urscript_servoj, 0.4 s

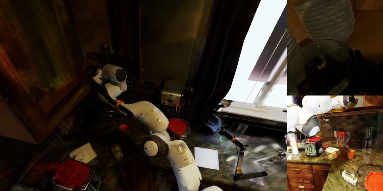R joints -1 54 49 -28 -44 154 -158, 912 223 591, 93 30 -22, 23 -93 -30, 8. Camera -63 316 1062, 70 -35 -62, -45 -89 0
servoj([-0.0203, 0.9480, 0.8555, -0.4945, -0.7763, 2.6878, -2.7618])
rq_move(232)

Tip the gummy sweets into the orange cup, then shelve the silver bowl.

servoj([-0.0378, 0.9320, 0.8531, -0.5337, -0.7749, 2.6992, -2.7501])
rq_move(255)
